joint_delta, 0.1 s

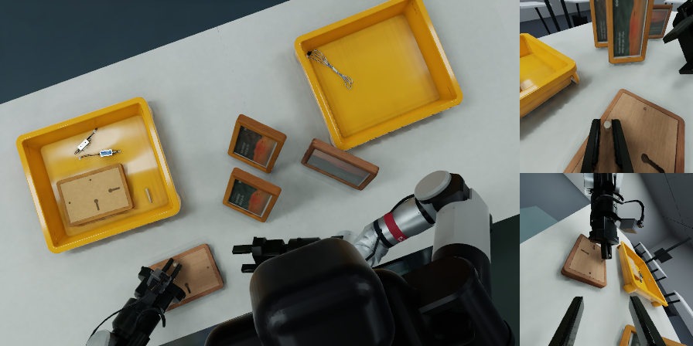R joints -48 -38 98 -101 84 29 -21, 132 98 88, 26 91 -31, 77 0 64, 55. L joints 15 55 -19 -93 -24 -35 49, 172 259 48, 52 -69 -50, -79 -61 1, 11. Camera 253 -4 1294, 5 -1 -100, -34 -94 -1

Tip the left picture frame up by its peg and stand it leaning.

R500500500500500500500501 L496502498501499499498489
